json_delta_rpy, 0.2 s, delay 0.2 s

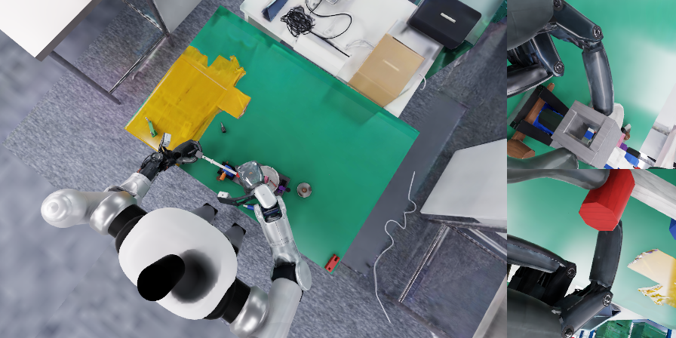R 343 35 154, 9 31 -95, 57 76 30, 18, tips 69 131 57, 54 126 141, 33 96 74, 11 104 76, -12 113 68. L 311 226 139, 14 -92 37, -99 -16 -3, 25, tips 46 -127 87, 4 -132 147, -10 -96 73, -31 -98 75, -50 -97 68. Camera 291 -68 1117, 11 7 -99, 59 -80 1

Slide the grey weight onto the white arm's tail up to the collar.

{"right": {"grip": 0.09}, "left": {"position": {"x": 0.4, "y": -2.9, "z": -0.4}, "grip": 0.12}}
